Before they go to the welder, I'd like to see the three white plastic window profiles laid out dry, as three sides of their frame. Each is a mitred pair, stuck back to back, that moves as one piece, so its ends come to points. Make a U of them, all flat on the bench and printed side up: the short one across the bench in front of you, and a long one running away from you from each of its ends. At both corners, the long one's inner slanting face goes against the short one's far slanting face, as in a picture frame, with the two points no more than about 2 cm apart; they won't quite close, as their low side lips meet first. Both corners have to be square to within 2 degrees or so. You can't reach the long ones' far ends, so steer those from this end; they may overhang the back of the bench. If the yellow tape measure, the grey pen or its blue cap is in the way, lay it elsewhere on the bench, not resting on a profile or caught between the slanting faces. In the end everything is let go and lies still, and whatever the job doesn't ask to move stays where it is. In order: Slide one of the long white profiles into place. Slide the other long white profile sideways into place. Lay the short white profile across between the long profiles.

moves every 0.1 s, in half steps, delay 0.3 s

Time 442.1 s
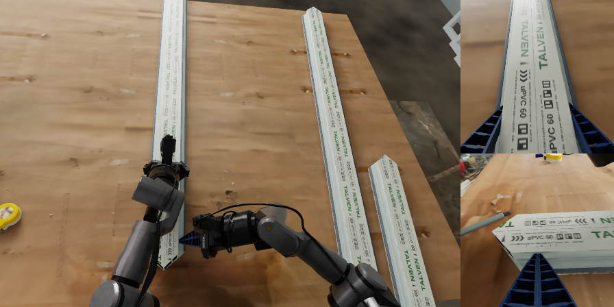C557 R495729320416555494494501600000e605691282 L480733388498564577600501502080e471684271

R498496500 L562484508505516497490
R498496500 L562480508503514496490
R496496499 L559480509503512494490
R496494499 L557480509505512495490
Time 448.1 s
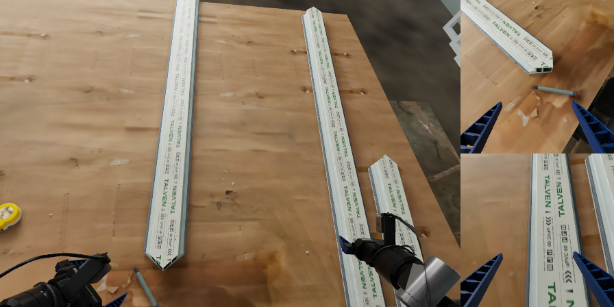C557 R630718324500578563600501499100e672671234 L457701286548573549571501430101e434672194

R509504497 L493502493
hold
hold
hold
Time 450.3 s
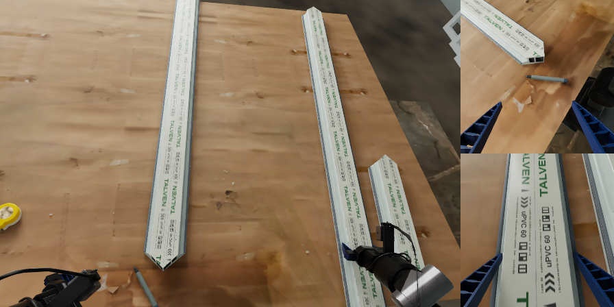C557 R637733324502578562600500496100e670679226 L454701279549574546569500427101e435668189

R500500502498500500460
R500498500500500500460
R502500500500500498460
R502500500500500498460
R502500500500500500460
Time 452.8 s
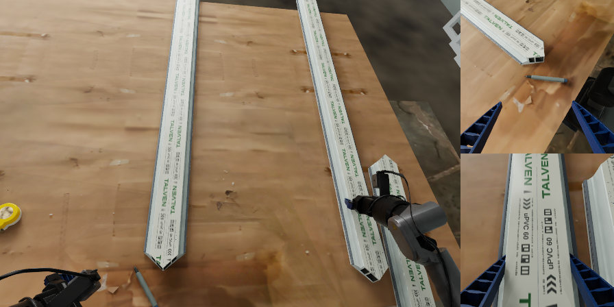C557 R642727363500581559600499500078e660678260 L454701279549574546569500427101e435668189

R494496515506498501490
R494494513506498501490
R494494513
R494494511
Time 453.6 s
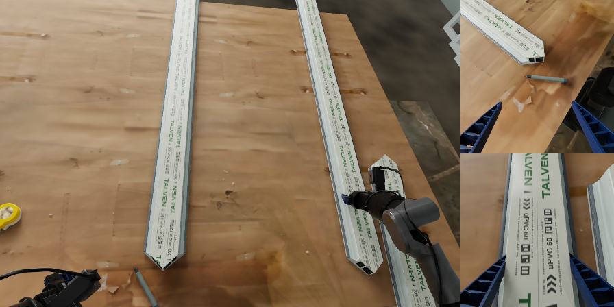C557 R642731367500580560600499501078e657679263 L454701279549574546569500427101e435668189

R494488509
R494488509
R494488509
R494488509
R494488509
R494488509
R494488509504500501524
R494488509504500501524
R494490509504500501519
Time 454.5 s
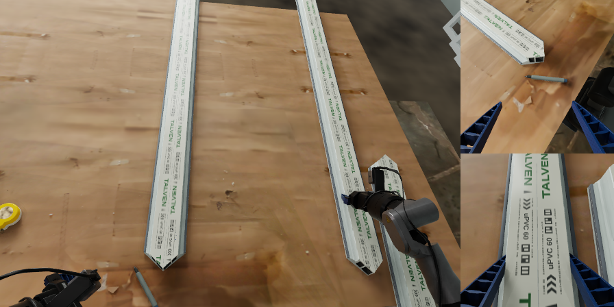C557 R642731367500580560600499501078e657680263 L454701279549574546569500427101e435668189

hold
hold
hold
hold
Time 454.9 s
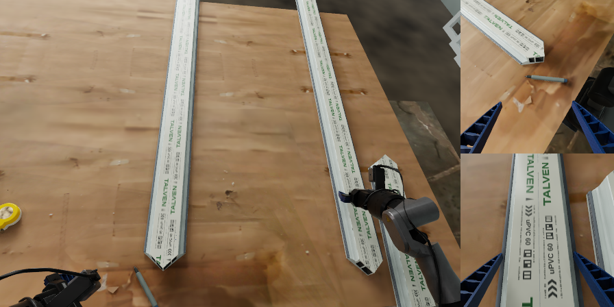C557 R642730369500579562600499501100e657680263 L454701279549574546569500427101e435668189

R500492498
R501480496
R503454492
R504434490
R522438479496500501500
R538454467492502501500
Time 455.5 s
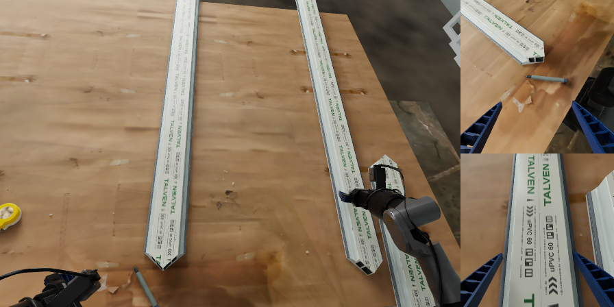C557 R641727368500579561600499501100e657678263 L454701279549574546569500427101e435668189

R567476450486504500500
R579494434482504499500
R595502424478508499500e537446457
R595504422478506499500e535440457
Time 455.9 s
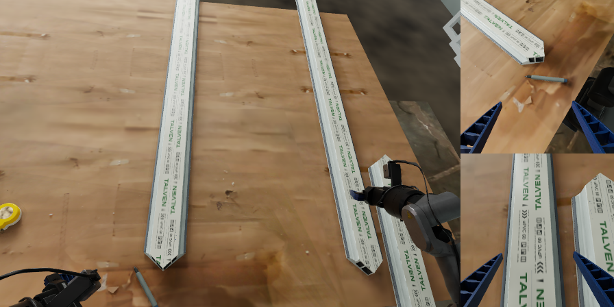C557 R646716362499582558600501501100e662671261 L454701279549574546569500427101e435668189

R601502425478506497500
R595504426478508499500
R576512439484508499500
R558522452488506500500e512470478
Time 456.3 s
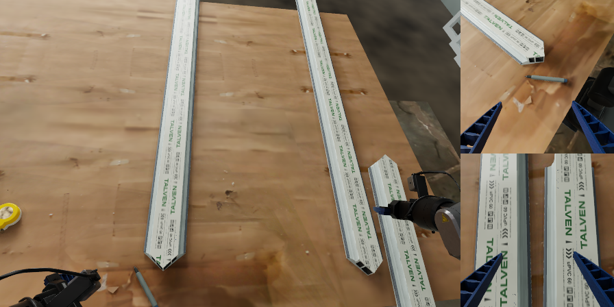C557 R664716347501589545600500498100e668662253 L454701279549574546569500427101e435668189

R535528471492502501500e506476485
R525524484
R507516491
R505506495
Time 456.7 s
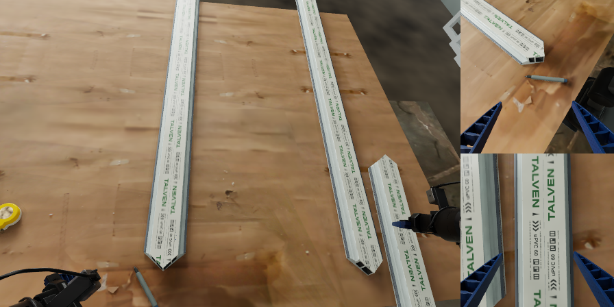C557 R677719337502594535600500494100e671657249 L454701279549574546569500427101e435668189

hold
hold
hold
R500504500
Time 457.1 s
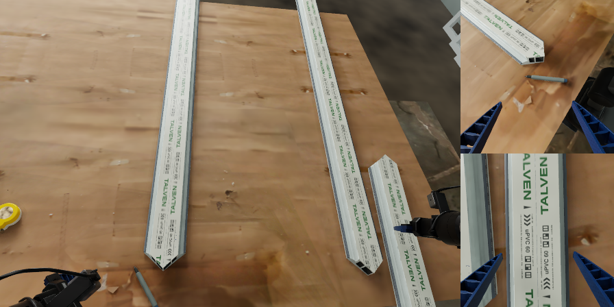C557 R679722335502594534600500494100e671656248 L454701279549574546569500427101e435668189

R500510500
R500524500
R500536500
R501542496
R501540496
R503530496
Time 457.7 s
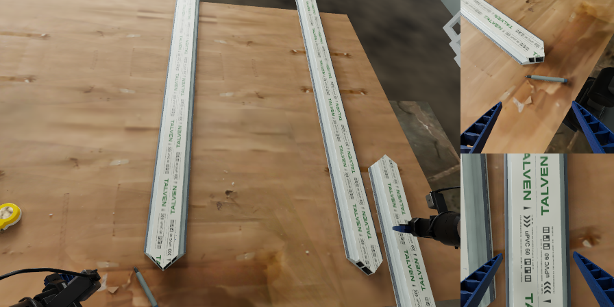C557 R679724335502594535600500494100e671657248 L454701279549574546569500427101e435668189

R502522498
R502510500
R500504498e500492498
hold
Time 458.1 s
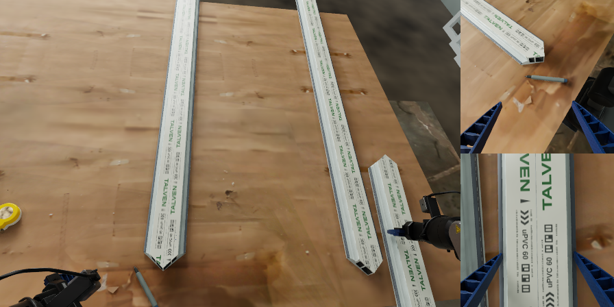C557 R679731335502594534600500494100e671660248 L454701279549574546569500427101e435668189

hold
hold
R498500502500500500460
R498500502500500500460
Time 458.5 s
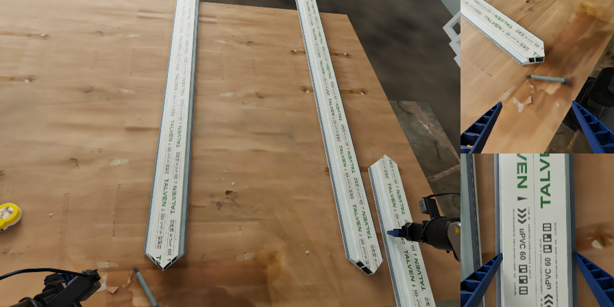C557 R679732335502594534600500494100e671660248 L454701279549574546569500427101e435668189

R500502500500500500460
R502502498500502500460
R502502498500502500460
R502502498500500500460
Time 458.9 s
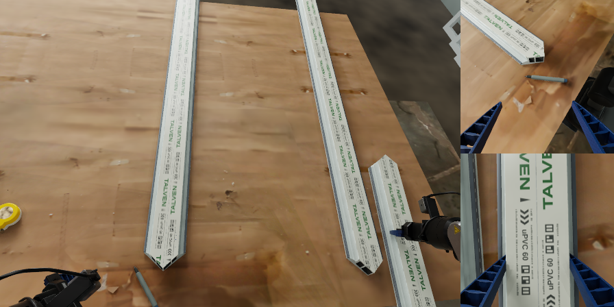C557 R679732335502594534600500494078e671660248 L454701279549574546569500427101e435668189

R502494498
R502486498
R500466500
R499446504
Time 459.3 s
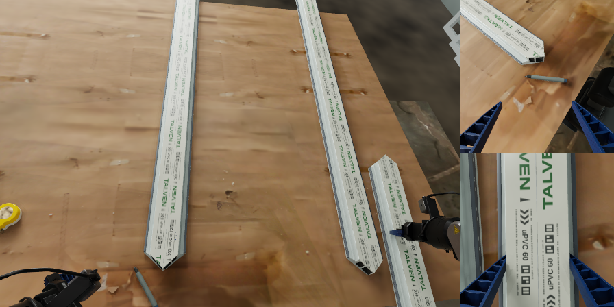C557 R679732335502594534600500494078e671659248 L454701279549574546569500427101e435668189

R498426510
R498420510
R483434507504492499490
R467450505504484499490
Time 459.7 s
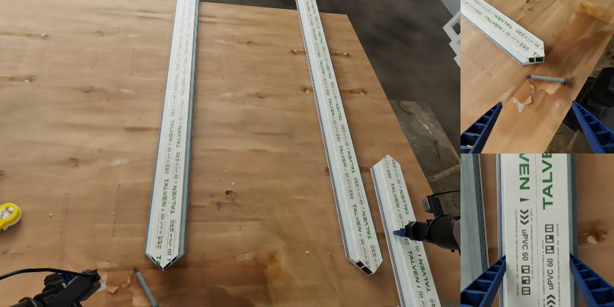C557 R679726333502595532600500494078e671656247 L454701279549574546569500427101e435668189

R446472496502474500490
R435486490502468500490e502466484
R415492487502460500490e502466484
R408492481500454498490
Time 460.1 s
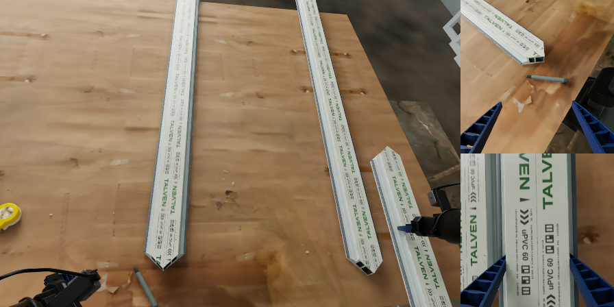C557 R674716333499594533600500502078e671651247 L454701279549574546569500427101e435668189

R398492480502452500490
R395490484504452501490
R394492481502450500490
R388492478502450500490
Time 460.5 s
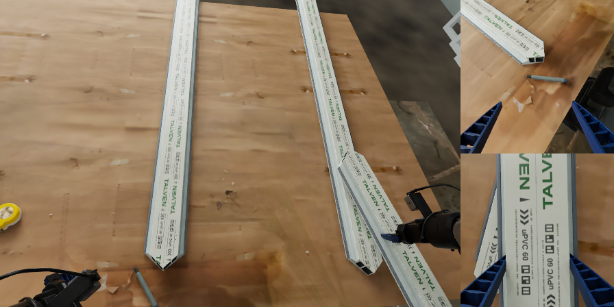C557 R656716329489594531595501532078e672647245 L454701279549574546569500427101e435668189

R384490478504452501490
R384490476502452500490
R385492472502454500490
R385492474504456503490e484516538
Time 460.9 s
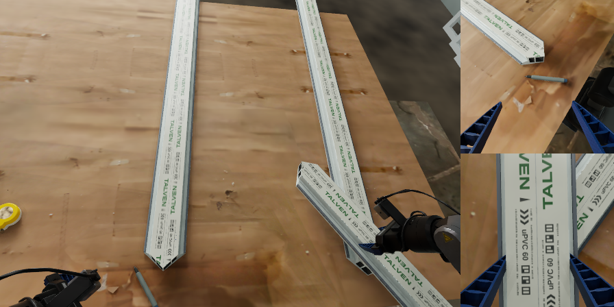C557 R634716324479594525577501563078e671649247 L454701279549574546569500427101e435668189

R386494468504458503490e481510542
R388494466504460503490
R389494462502460500490
R389496462502462500490
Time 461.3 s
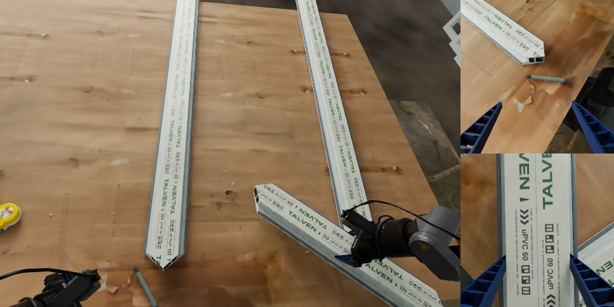C557 R611716317472595517553501585078e668655254 L454701279549574546569500427101e435668189

R387494460502464502490e458510558
R389496458502464502490e452502559
R402494464504468503490
R412496466502470502490
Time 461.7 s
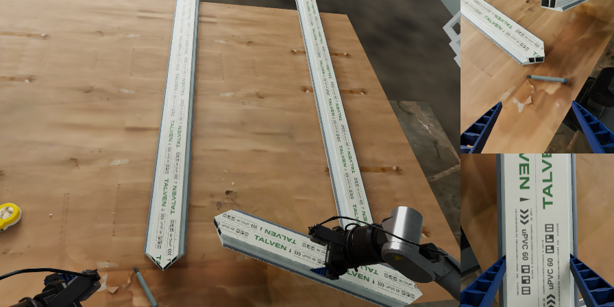C557 R589717308468595508528501596078e661661265 L454701279549574546569500427101e435668189

R431498473502476500490
R441496479502482500490e464482533
R461496488502488500490e480468521
R475492494502492502490
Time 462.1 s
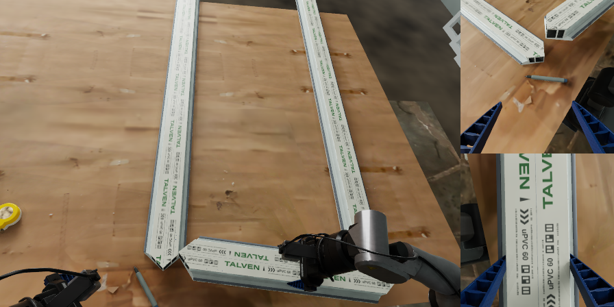C557 R571718300467594501507501600078e652663275 L454701279549574546569500427101e435668189

R490494500
R494494501
R495496503
R496496501
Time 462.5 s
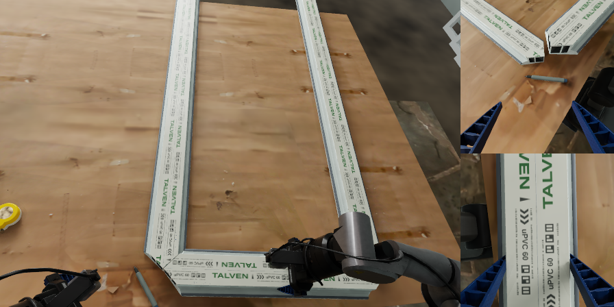C557 R564718297467594499499501600078e647661280 L454701279549574546569500427101e435668189

R496494501
R498496502
R498496502
hold
hold
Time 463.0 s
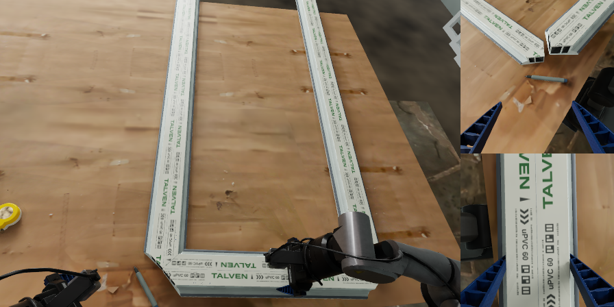C557 R564717297467594498499501600078e647661280 L454701279549574546569500427101e435668189

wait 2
R503502492
R506504485
R510524477
R510542475e518486487
R509556481e514490490
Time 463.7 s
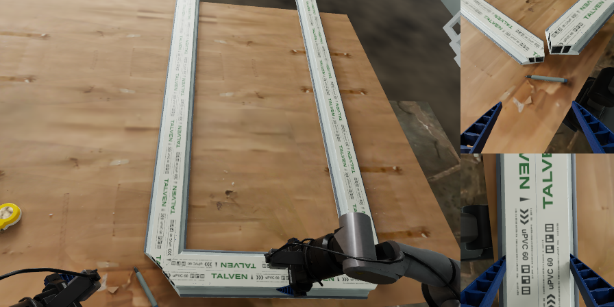C557 R564717296466594499499501600078e648660279 L454701279549574546569500427101e435668189

R509560493
R505548497
R503534494
R500522498
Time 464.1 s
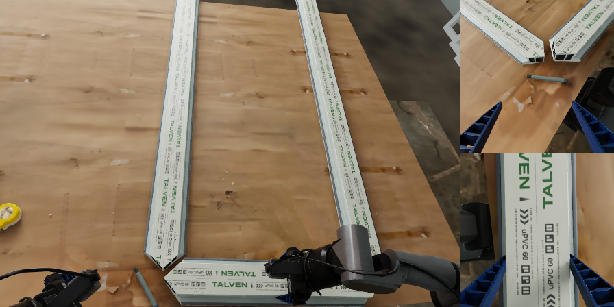C557 R565725293466594499499500600078e650660277 L454701279549574546569500427101e435668189

R500518498
R501512496e500494502
R500506498e500492502
hold
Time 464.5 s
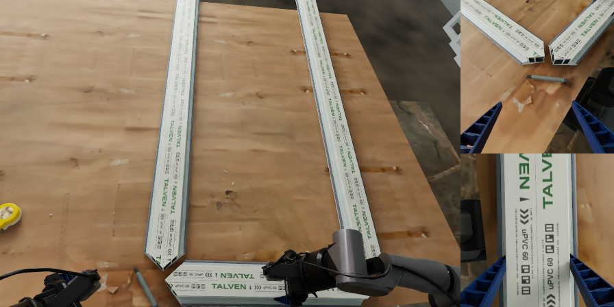C557 R565731293466594499499500600078e651662277 L454701279549574546569500427101e435668189

R502504498
R502504498
R502504498
R502502498
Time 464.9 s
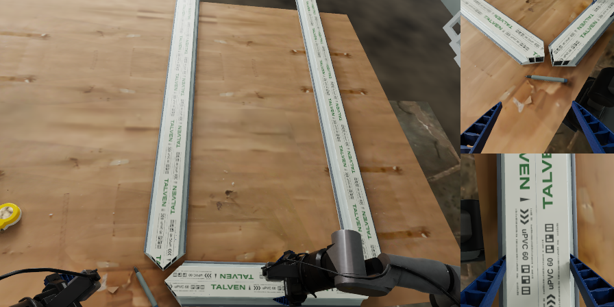C557 R565732293466594499499500600078e651662277 L454701279549574546569500427101e435668189

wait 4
R502502498500498498524
R502502498500498500524
R500502500500500500519
hold
hold
hold
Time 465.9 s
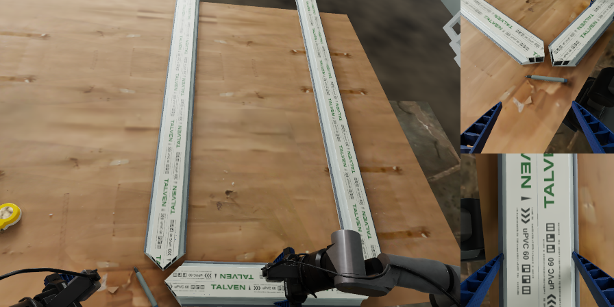C557 R565732293466594499498501600098e650662277 L454701279549574546569500427101e435668189

hold
R499500504
R501498506
R500498514
R499498520
R499498522
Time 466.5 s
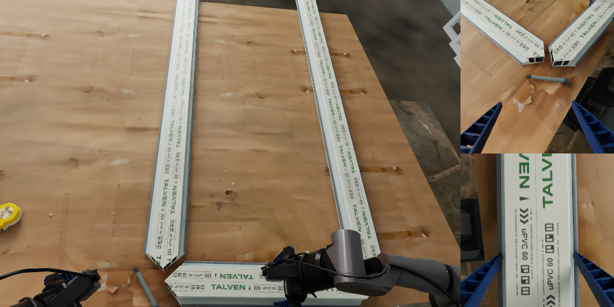C557 R565732293466594499498501600100e650662277 L454701279549574546569500427101e435668189

R499498522
R500496528
R500496528
R499496522
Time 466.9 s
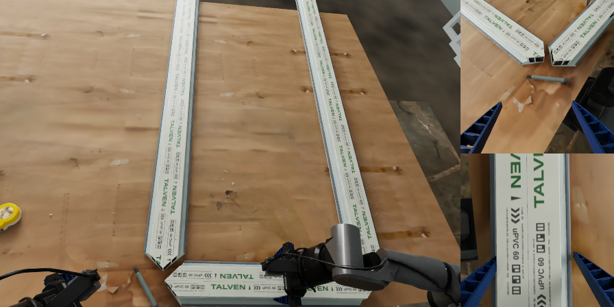C557 R565732296466594498498501600101e649662278 L454701279549574546569500427101e435668189

R499496516e497486506
R498496510e497484504
R501498508
R501498506
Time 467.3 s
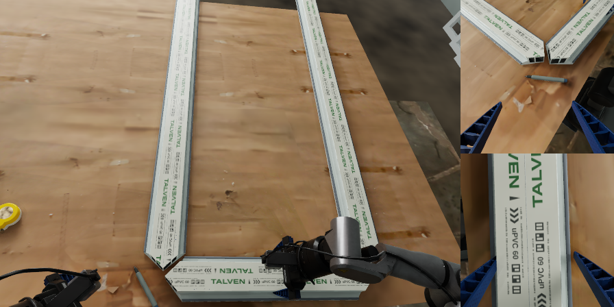C557 R565732300466594498498501600101e648662278 L454701279549574546569500427101e435668189

R501498506
R501498506
R501498506
R499498504
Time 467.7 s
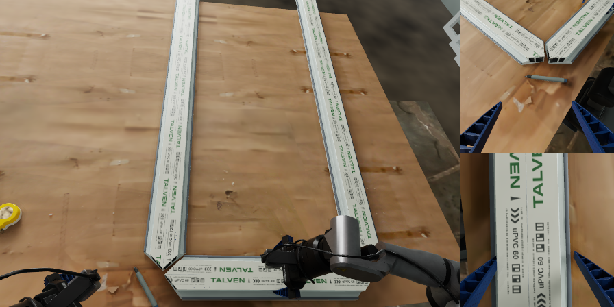C557 R565732301466594498498501600101e648660279 L454701279549574546569500427101e435668189

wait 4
R501494492
R501486482
R499460480
R499440484
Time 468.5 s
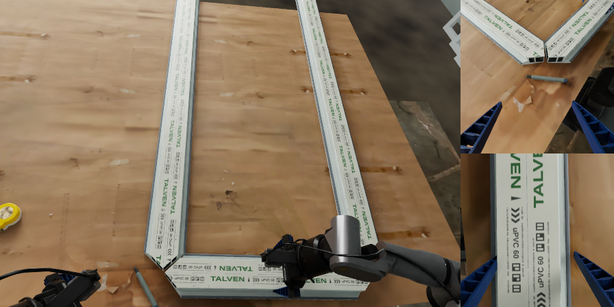C557 R565732301466594499499501600101e648660279 L454701279549574546569500427101e435668189

R513430492502502502500
R532430493501504504500
R574448491501512506500
R607464490503518509500
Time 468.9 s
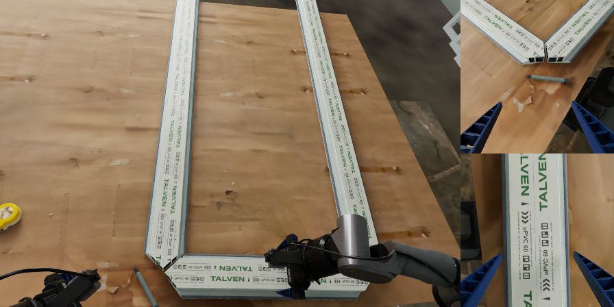C557 R566722299466594500499500600101e651655277 L454701279549574546569500427101e435668189

R626480485501522508500
R628486486500522510500
R632488484500524510500
R634488485499526508500
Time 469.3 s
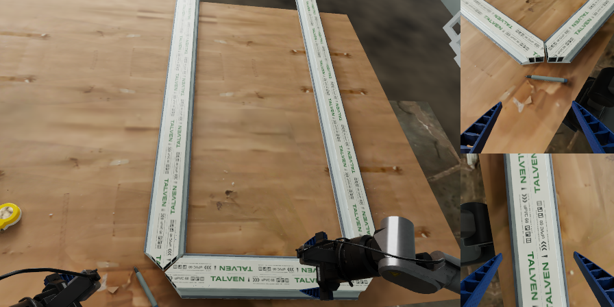C557 R582712298460592505508498600101e663643260 L454701279549574546569500427101e435668189

R636488487499528508500
R633488489500528510500
R631486488500528510500e478460434
R627484488500526512500e485478451
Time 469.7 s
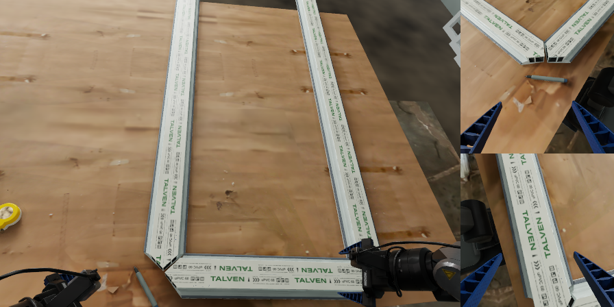C557 R608707296454588514523497597101e668624233 L454701279549574546569500427101e435668189

R630486486498526512500
R625484489500524512500
R606486492502520511500
R588488494502518511500
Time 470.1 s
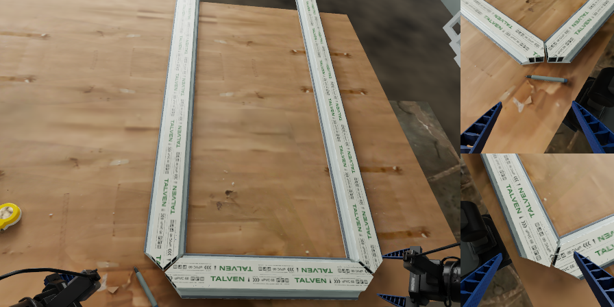C557 R635704295451584524540497592101e665617219 L454701279549574546569500427101e435668189

R556492495501512508500
R533496497499508506500
R508498499
R500502500
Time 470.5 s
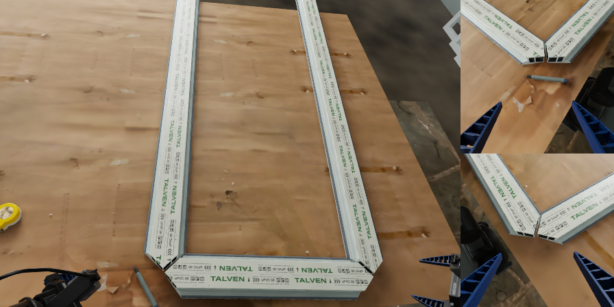C557 R657701293449580532552499586101e665618216 L454701279549574546569500427101e435668189

R492502501
R492502499
R492500499
R492500499
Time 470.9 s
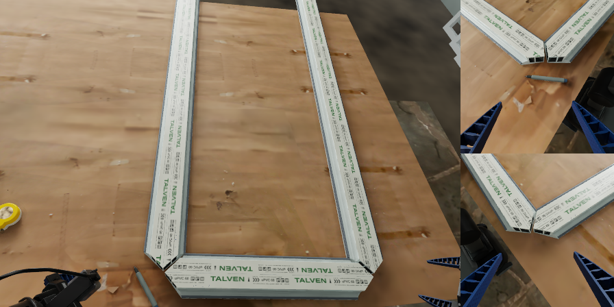C557 R660700293449579533554499584101e666619217 L454701279549574546569500427101e435668189

R494502499
hold
hold
hold
hold
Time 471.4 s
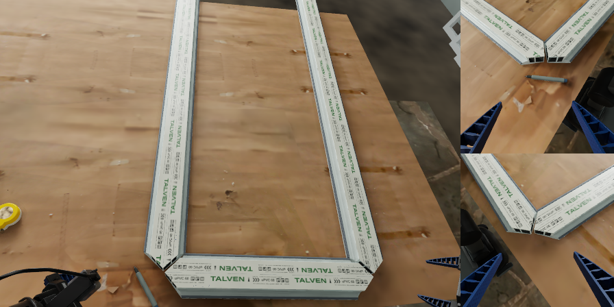C557 R660700293448579533554500584101e666619217 L454701279549574546569500427101e435668189

hold
hold
hold
hold
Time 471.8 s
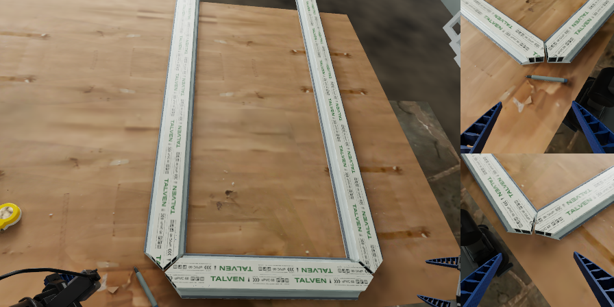C557 R659700293448579533554500584101e666619217 L454701279549574546569500427101e435668189

hold
hold
hold
hold
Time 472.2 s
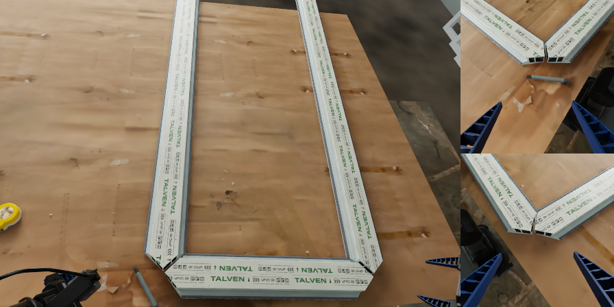C557 R659700293448579533554500584101e666619217 L454701279549574546569500427101e435668189

hold
hold
hold
hold
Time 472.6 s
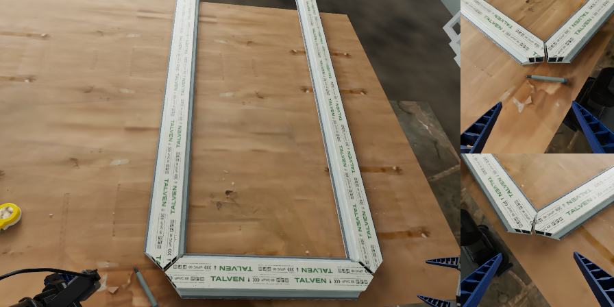C557 R659700293448579533554500584101e666619217 L454701279549574546569500427101e435668189

done
